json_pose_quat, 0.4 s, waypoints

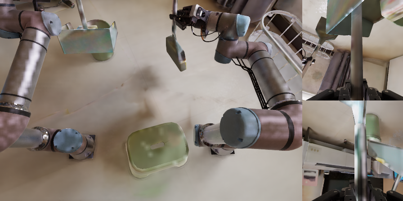R 512 -104 498, 52 81 -25, -85 52 -8, 23. L 532 306 586, 49 -75 -44, 73 63 -27, 23. Camera -172 27 1083, 40 -2 -92, -3 -100 1
{"right": {"position": [0.512, -0.104, 0.498], "rotation": [0.548, -0.408, 0.679, 0.270], "gripper": 0.023}, "left": {"position": [0.532, 0.306, 0.586], "rotation": [0.421, 0.288, 0.798, -0.321], "gripper": 0.023}}

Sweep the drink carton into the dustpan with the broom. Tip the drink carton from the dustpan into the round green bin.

{"right": {"gripper": 0.000}, "left": {"position": [0.578, 0.308, 0.598], "rotation": [0.366, 0.264, 0.824, -0.343], "gripper": 0.000}}
